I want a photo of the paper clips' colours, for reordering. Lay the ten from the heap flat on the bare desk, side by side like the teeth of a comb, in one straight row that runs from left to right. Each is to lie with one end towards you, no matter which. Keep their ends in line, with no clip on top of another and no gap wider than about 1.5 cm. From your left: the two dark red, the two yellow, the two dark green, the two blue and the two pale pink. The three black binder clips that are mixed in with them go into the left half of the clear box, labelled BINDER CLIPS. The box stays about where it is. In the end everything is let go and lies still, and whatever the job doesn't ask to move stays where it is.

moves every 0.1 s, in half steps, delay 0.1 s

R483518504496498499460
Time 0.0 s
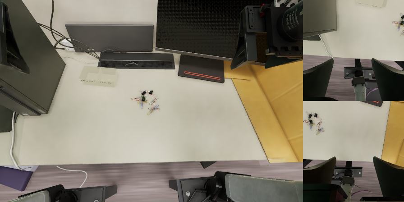C561 R563560311497589546600500508087 L426556298495587548600501509087

R465534510491498498460
R450554515486496498460
R445560521484498497473
R452558519484502497482
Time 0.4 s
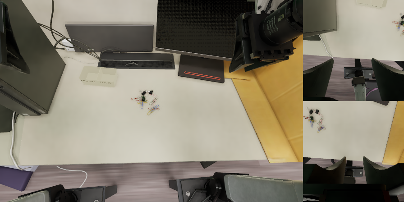C561 R556566312495592540599499513027 L426556298495587548600501509087

R449560520484502497495
R448560521486502498500
R443564520484502497500
R443566520484502497500
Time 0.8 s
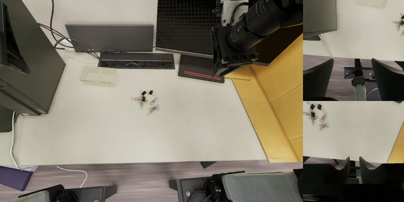C561 R547575315495595531599499516022 L426556298495587548600501509087

R442566519484502497500
R443564520484502497500
R442566519483500496500
R441568520483500496500
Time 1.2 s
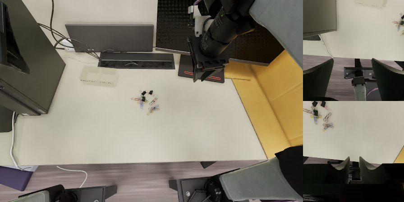C561 R537586318497598521598499518022 L426556298495587548600501509087

R439564522485500495500
R441560523487500497500
R440558527491500498500
R440554530493500499500
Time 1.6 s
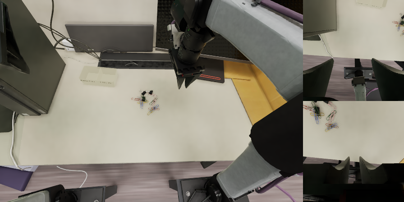C561 R528598319499600509598499521022 L426556298495587548600501509087

R441558529491500498500
R444562526490500499500
R448558524492500501500
R460554519495500503500
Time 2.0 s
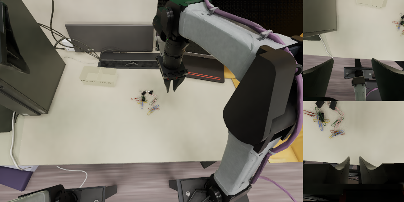C561 R521609322502600500597498523022 L426556298495587548600501509087

R472544518499500504500
R480538512499500504500
R483538504
R486534498
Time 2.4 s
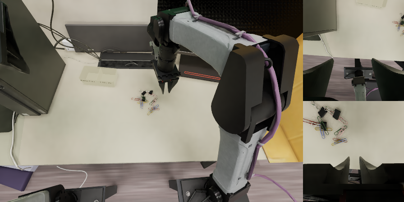C561 R518614325501600501597499524022 L426556298495587548600501509087

R490534494
R490530494
R491532495
R491532495
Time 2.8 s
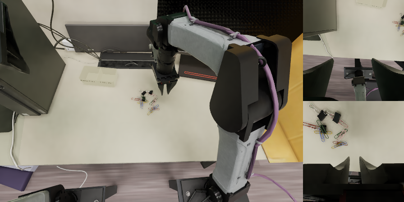C561 R518617325501600501597499524022 L426556298495587548600501509087

R491534492
R491532492
R491526492
R491520495
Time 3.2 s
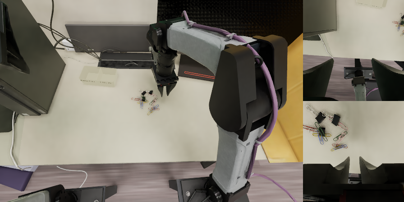C561 R518620325501600501597499524022 L426556298495587548600501509087

R491516495
R491516495
R491514495
R491516495
R491516495
R491516495
R491516495
R491514495
R492512493
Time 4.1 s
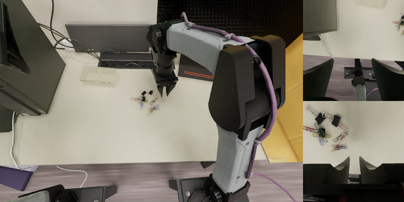C561 R518621324501600500597499524022 L426556298495587548600501509087

R495506496
R496504499
R496504499
R496504499
R496504499
R497504500
R496504499
R498504499
R498504499
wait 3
R496496499497514500500
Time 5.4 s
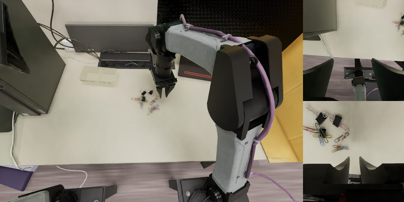C561 R517622324501600499597499524022 L426556298495587548600501509087

R493488499495528503500
R486486501496540505500
R479480509499546507500
R475480513500550506500
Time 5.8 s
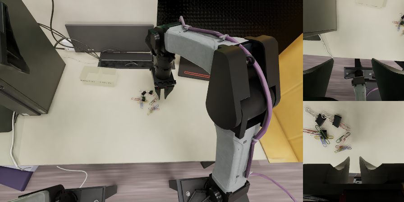C561 R515622323499600497600501510022 L426556298495587548600501509087

R473482513500552503500
R474486512503554500500
R475490513503554497500
R477496512504552495500
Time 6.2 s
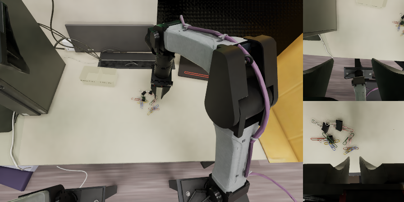C561 R512622323498600496599501484022 L426556298495587548600501509087

R477502512505548494500
R485500511505534494500
R495506512507522495500
R502510513507512495500
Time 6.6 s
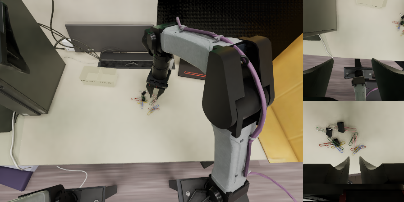C561 R508623323498600497594500466022 L426556298495587548600501509087

R506514508504506495500
R507514504502502494500
R507518504
R509516502
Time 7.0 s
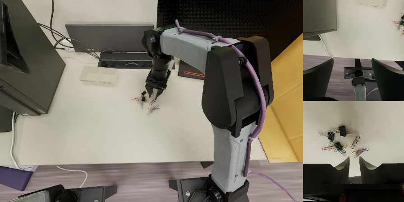C561 R508625324498600498593501464022 L426556298495587548600501509087

R509510502
R509504502
R507502504
R507502504
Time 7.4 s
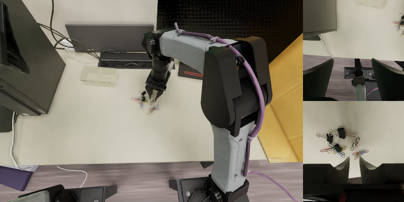C561 R508627324499600498593500464022 L426556298495587548600501509087

R507500504
R507500504
R506500502
R505500504
R505500504
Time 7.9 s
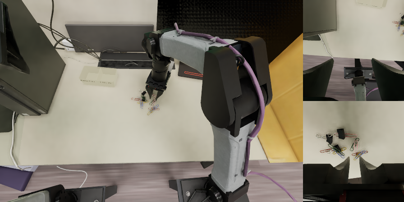C561 R508627324500600498593499464022 L426556298495587548600501509087

R505500504
R505500504
R505500504
R503500503
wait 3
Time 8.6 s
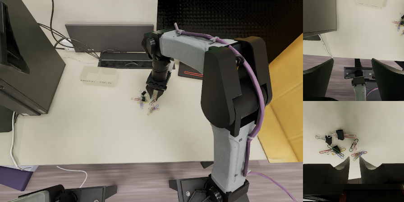C561 R509627324501600498593499464022 L426556298495587548600501509087

hold
R498514499
R500528497
R502528491
R503528490
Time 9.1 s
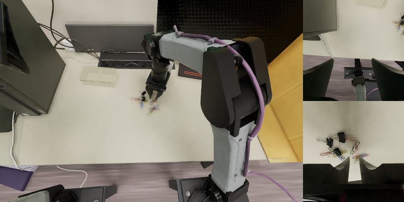C561 R509630324501600499593499464022 L426556298495587548600501509087

R502524494
R501524496
R501522496
R501516496
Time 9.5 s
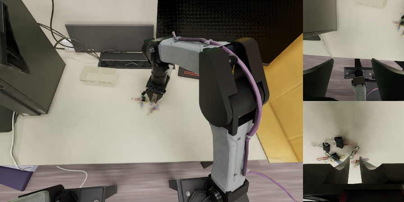C561 R509634324501600499593499464022 L426556298495587548600501509087

R501514496
R501516496
R503518497
R504516495
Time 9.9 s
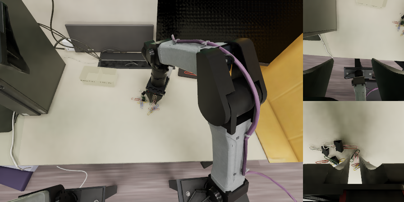C561 R509635324500600500593499464022 L426556298495587548600501509087

R502516494
R502516494
R502516494
R502516494
R502516494
R502516494
R502516494
R502516494
R502516494497500500484
R502516494497500500484
R502516494497500500492
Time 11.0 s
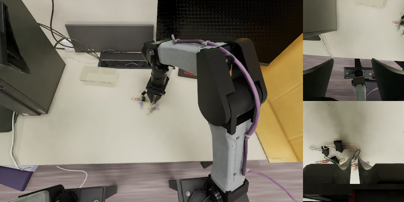C561 R509635324501600500593499464008 L426556298495587548600501509087

R502516494
R502516494
R502516494
R502516494
R502516494
R502516494
R502516494
R502516494
R502516494
R502516494
R502516494
R498496499497502497500
R497474503498502496500
R500440506500496494500
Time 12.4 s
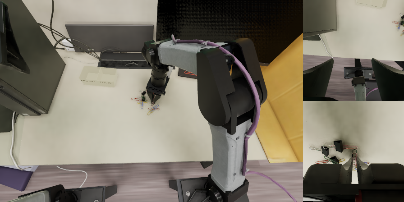C561 R509635324502600498593498464008 L426556298495587548600501509087

R502406510507492495500
R526412509510486498500
R552424497510484501500
R565430492510482503500
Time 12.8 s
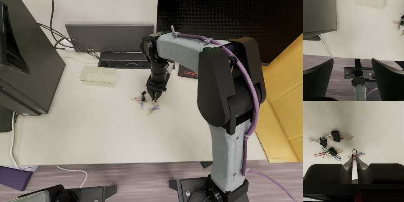C561 R511627322506600497595494468008 L426556298495587548600501509087

R582444484507482504500
R593460480504480501500
R592472476504480501500
R591474480506478502500
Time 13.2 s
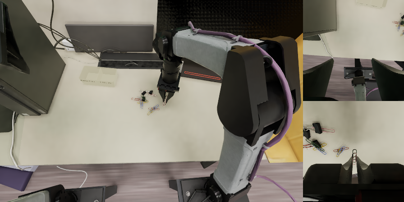C561 R524623318506600497596494474008 L426556298495587548600501509087

R592472479506476502500
R588472480506478502500
R588474480506476502500
R589476479506476502500
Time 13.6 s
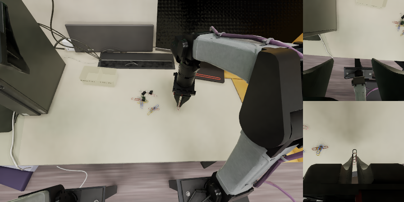C561 R537623314506600496598494482008 L426556298495587548600501509087

R588476478506476502500
R588478478506476502500
R589478479506476502500
R588480478506476502500
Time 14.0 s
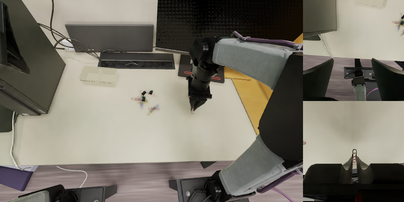C561 R550622309505600495599495489008 L426556298495587548600501509087

R585492478505476504500
R583502477506474505500
R575506477505476507500
R550518485506476508500
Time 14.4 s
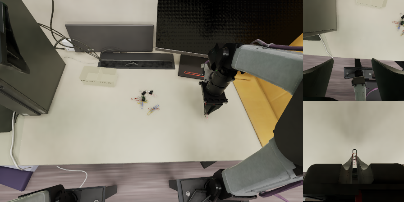C561 R564625305504600494600496497008 L426556298495587548600501509087

R526526494508478509500
R512526495506482508500
R508524494503486508500
R505512497503490508500
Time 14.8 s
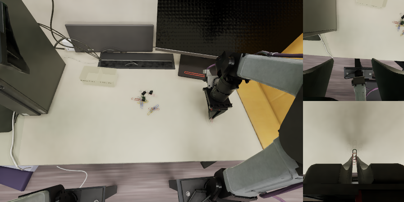C561 R567630305504600498600497505008 L426556298495587548600501509087

R503514497502494507500
R503516497500496506500
R501518496499498507500
R500518494499498507500
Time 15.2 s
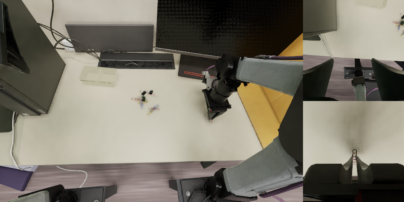C561 R568633305503600498600497507008 L426556298495587548600501509087

R501518496500498506500
R501516496500498506500
R501514496499500507500
R501508496499500507500
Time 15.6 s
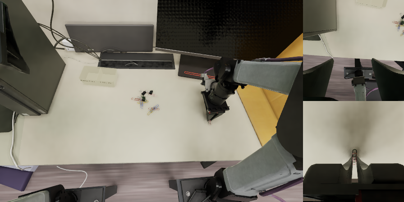C561 R568635305503600499600497507008 L426556298495587548600501509087

R501506496500500506500
R501506496
R501506496
R501506496
R501506496
R501506496
R501506496
R502484501499498507500
R502462507499498510500
R502432528502500513500
R502410559510500513500
R500432587511500509500
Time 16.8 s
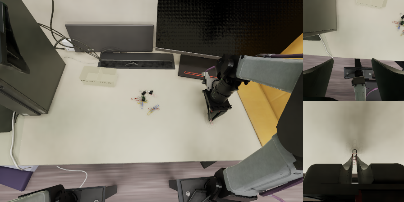C561 R568628306500600496600500506008 L426556298495587548600501509087

R497466592509498505500
R495494583
R494494547
R493504536503500503500
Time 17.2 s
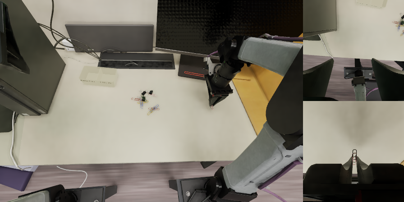C561 R568626319500600498600500507008 L426556298495587548600501509087

R494512526
R495520525503500500500
R495518527
R495508522
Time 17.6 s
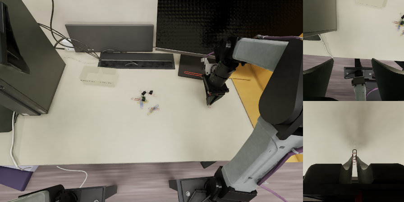C561 R568630321500600497600500507008 L426556298495587548600501509087

R498504517
R498504514
R498508511
R499512507
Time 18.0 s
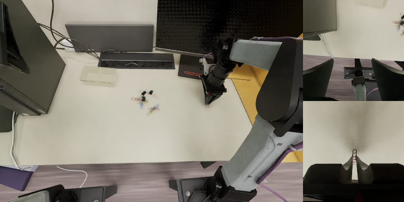C561 R568632323500600498600500507008 L426556298495587548600501509087

R499514502
R497516497
R497510495
R498506496
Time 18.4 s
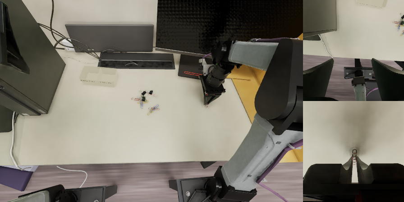C561 R568634323500600499600500507008 L426556298495587548600501509087

hold
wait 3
R497504497
R498502499499500502510
R498502499499500502510
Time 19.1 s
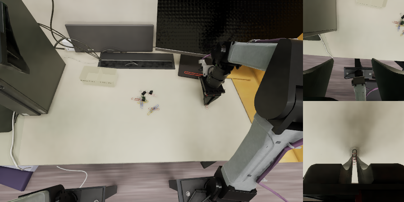C561 R568635323500600499600500507010 L426556298495587548600501509087

R497500500499500502507
hold
hold
R499496502
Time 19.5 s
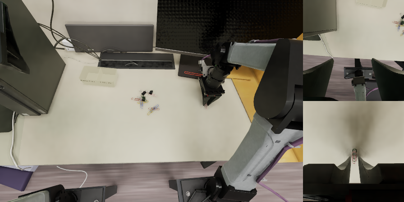C561 R568635323500600498600500507017 L426556298495587548600501509087

R499496502
R499496502
R499496502
R499496502
R499496502
hold
R500496503
R499498504
R500498506
R502496504
R502498504
R500496506
R500496506
R500498506
R500496506
R500498506
R500498506
R500496506
R502496504
R500498506
R500498506
R500498506
R502498504
R502496504
R502496504
R500496506
R500494506
R500494506
R502496504
R502496504
R500496503
R500496503
R500496503
R500496503
R500496503
R500496503
R500496503
R500496503
R500498503
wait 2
R502498501501500498488
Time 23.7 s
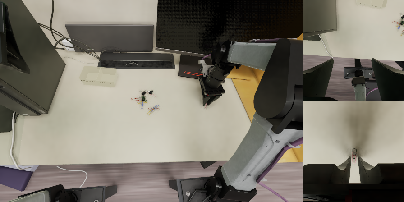C561 R568635323500600498600500507017 L426556298495587548600501509087

R502498501501500498489
R500498500500500500495
hold
hold
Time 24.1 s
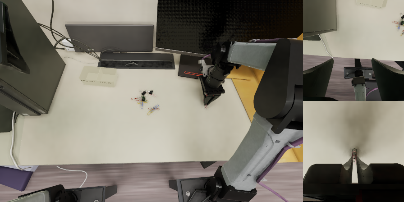C561 R568635323500600498600500507008 L426556298495587548600501509087

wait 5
R500480506500500497500
R502460513501500496500
R501436508504500493500
R501420498503500490500
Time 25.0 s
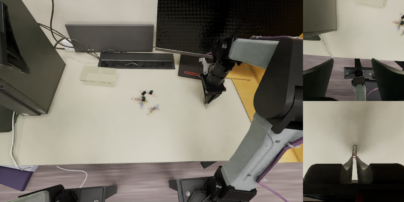C561 R567630324500600496600500507008 L426556298495587548600501509087

R503430466505500491500
R506444450511502493500
R508464433507502495500
R506502419500502500500
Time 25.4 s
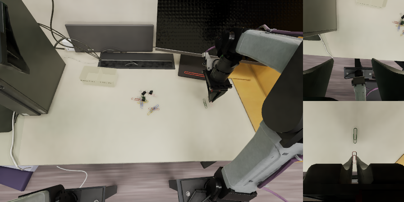C561 R567620317503600498600497507008 L426556298495587548600501509087

R507528421
R508532433499500502500
R508534457500500503500
R510536477502500504500
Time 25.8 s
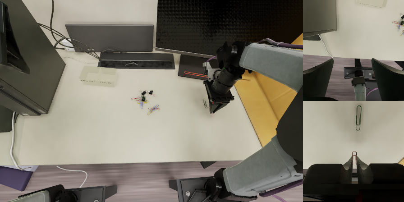C561 R567624307503600497600498507008 L426556298495587548600501509087

R507538482
R506536481500498506500
R504528483
R504526483
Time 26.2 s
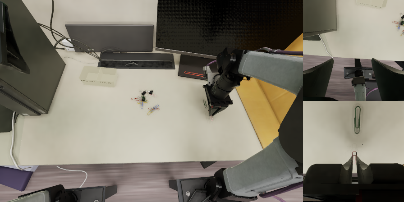C561 R567628307502600499600498506008 L426556298495587548600501509087

R503526487
R505530485
R504532483
R503536481495498503500
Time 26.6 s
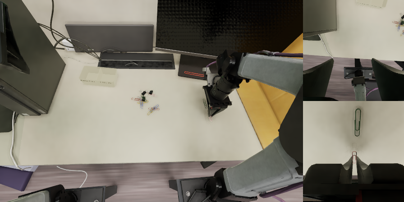C561 R567630307502600501600498507008 L426556298495587548600501509087

R503534481493498502500
R504528480493498502500
R503522481493498502500
R504520483495498503500
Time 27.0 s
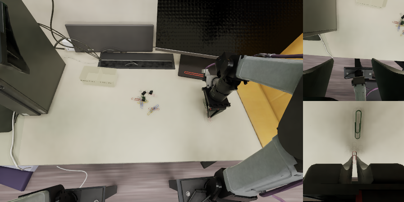C561 R567632307501600501600498507008 L426556298495587548600501509087

R504520483495498503500
R504518483495498503500
R504518483
R504518483
R504520483
R504518483
R502516486
R502512489
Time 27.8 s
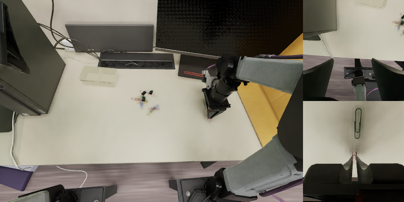C561 R567633306501600500600499507008 L426556298495587548600501509087

R502512489
R502512489
R502512489
R502512489
R501510493
R501506496
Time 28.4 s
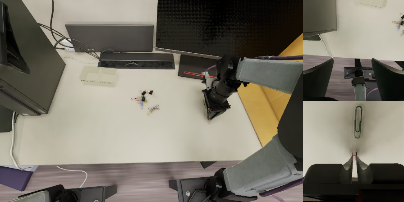C561 R567634305500600498600500507008 L426556298495587548600501509087

hold
hold
hold
hold
R500500500500500500508
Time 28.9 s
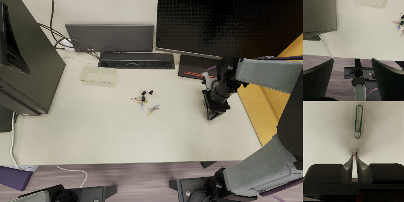C561 R568634305500600498600500508008 L426556298495587548600501509087

R500500500500500500508
R500500500500500500506
hold
hold
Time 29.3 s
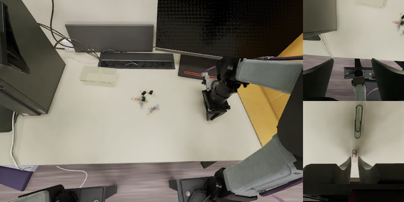C561 R568634305500600498600500508015 L426556298495587548600501509087

hold
R500482506502502501500
R501462511502502504500
R500432518502500507512
R501406533508500507512
R499416565513498503507
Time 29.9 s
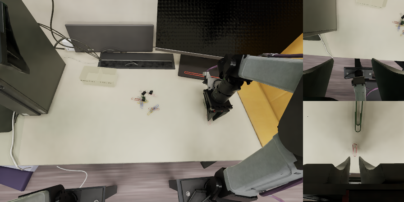C561 R567628304497600493600504507026 L426556298495587548600501509087

R497434590514498502500
R495454588511498499500
R490498576
R488524566500498497500
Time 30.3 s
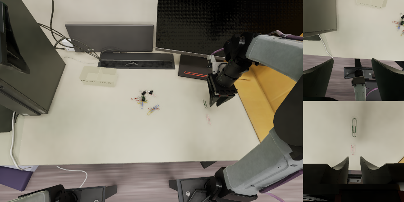C561 R569621317496600499600504507026 L426556298495587548600501509087

R485526558
R486528541502500494500
R491528532507502492500
R493528520505502491500
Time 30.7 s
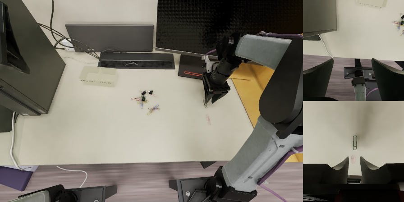C561 R568628323496600499600504509026 L426556298495587548600501509087

R493530508499502492500
R494522498495502493500
R494520498497502495500
R493518499
